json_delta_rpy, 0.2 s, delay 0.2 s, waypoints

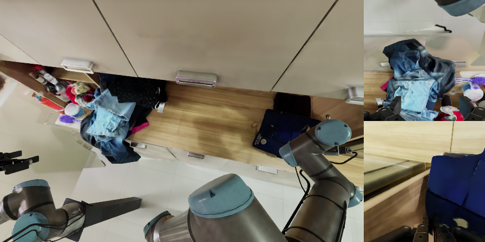R 651 -804 169, 40 -47 -79, 0 86 -52, 9. L 263 359 334, 50 -4 -86, 3 100 -3, 88. Camera 306 -318 876, 35 19 -92, 22 -97 -12

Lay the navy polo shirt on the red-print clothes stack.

{"right": {"position": {"x": -0.3, "y": -8.0, "z": -27.0}, "rotation": {"roll": -2.8, "pitch": 1.6, "yaw": -0.8}, "grip": 0.03}}
